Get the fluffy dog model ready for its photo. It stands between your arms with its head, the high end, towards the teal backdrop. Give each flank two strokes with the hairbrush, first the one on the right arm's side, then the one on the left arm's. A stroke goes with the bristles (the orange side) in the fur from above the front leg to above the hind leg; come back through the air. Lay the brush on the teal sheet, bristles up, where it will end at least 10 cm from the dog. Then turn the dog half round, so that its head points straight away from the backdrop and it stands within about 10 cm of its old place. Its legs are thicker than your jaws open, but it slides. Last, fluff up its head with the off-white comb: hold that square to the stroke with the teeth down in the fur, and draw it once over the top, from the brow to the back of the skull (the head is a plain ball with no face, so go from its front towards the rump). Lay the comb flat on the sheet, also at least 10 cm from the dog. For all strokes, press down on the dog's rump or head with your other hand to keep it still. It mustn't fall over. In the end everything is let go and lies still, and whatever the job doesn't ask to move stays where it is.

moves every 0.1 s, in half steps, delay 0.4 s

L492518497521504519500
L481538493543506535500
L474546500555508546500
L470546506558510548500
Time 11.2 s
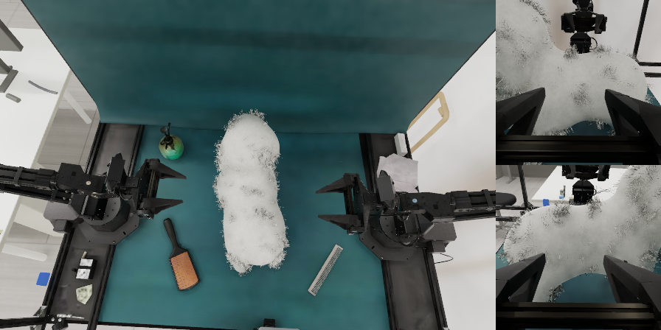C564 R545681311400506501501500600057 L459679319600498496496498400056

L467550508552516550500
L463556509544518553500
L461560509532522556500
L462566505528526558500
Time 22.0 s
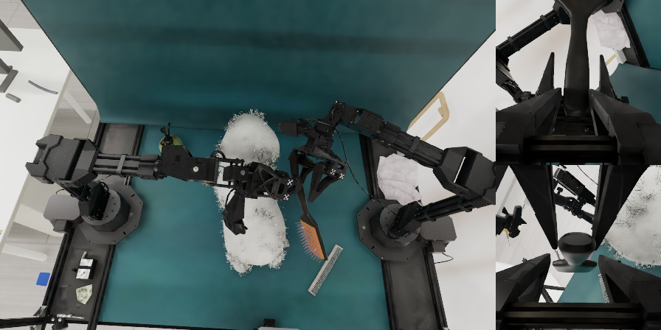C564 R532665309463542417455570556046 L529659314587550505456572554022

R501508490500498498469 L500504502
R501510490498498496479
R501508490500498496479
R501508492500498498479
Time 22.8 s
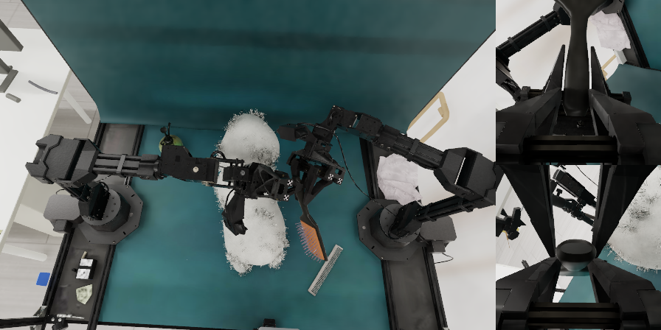C564 R531666307463542418455570556022 L529659314587550505456572554022

R500504498
R502504498
R500504498
R500504498 L500498504
R500504498
hold
L500498504
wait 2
L500498502500500500521
L500498504500500500521
L500496502502500500516
R495496508 L500500496
R495496510 L501502492
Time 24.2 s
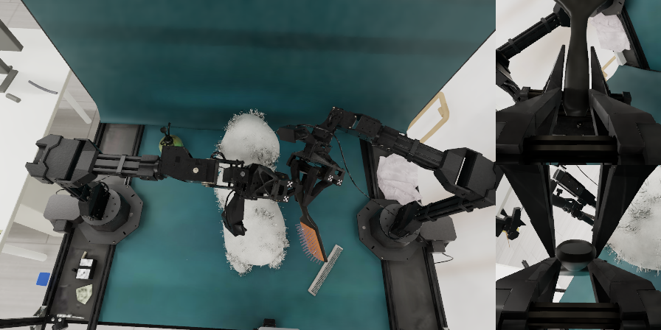C564 R531667306463543417455570556022 L528660313587550504456572554024

R495496508 L501502490
R497494508 L501500492
R497496508 L479490489
R498496504 L455478489
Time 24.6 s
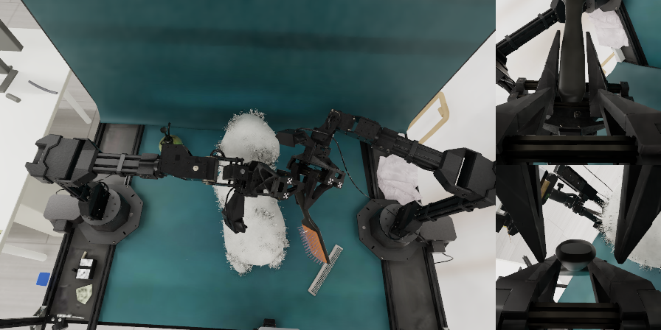C564 R531668305466544417455570555022 L528659315586550506455571554042

R513504535520514505490 L445474490
R525514568541524509490 L447482494
R535518594557532514490 L447510464477494514490
R535524602561534514490 L445536432454488523490
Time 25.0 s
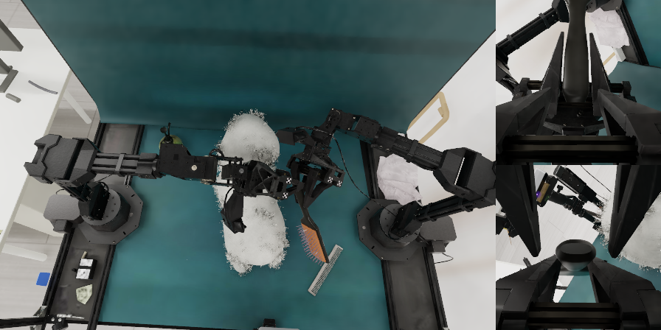C564 R531668306464543417455570555022 L527657315587549506456571554042

R527526604561534516490 L453550407442484532483
R522524609561532516490 L461554405440482536488
R512524613561530516490 L474564420445478538483
R506520616561528518490 L489576429447476538489
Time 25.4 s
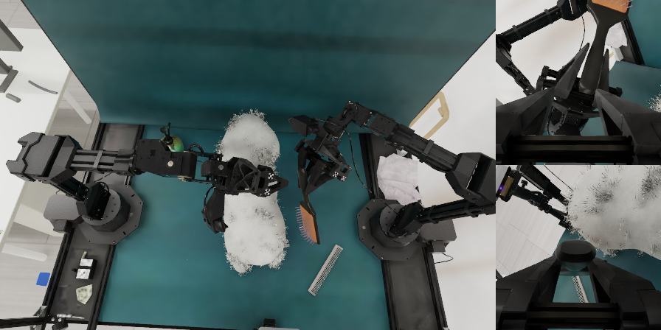C564 R534670318451558435461552576022 L517652312586551504453575547035

R496518619562526520490 L498606450451472540485
R491514621562528522490 L502626466453468539490
R493508577539520513490 L501598482472478528500
R500500534518510505490 L502566494489490517500
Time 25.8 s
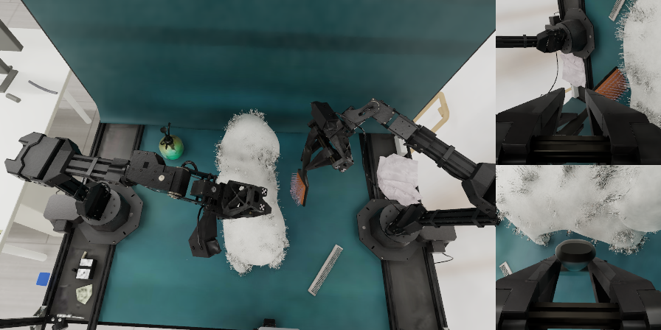C564 R536675337434569470473516595022 L510659297575566492435575511013

R502498506506502502490 L502538498497496510500
R504498500 L502534502501498508500
R504498500 L502532504501498508500
R504498500 L502530504500498506500
